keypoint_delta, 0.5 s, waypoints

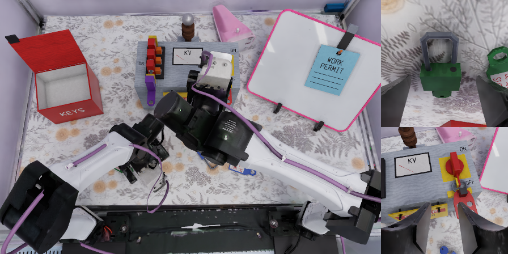R 46 595 300, 17 32 93, 98 0 -18, 35. L -164 878 200, 0 100 -1, -78 -1 -62, 80. Camera 893, 0 95 31, 100 0 0

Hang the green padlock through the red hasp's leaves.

R500500500504500499496500501 L501501502499501501498501502
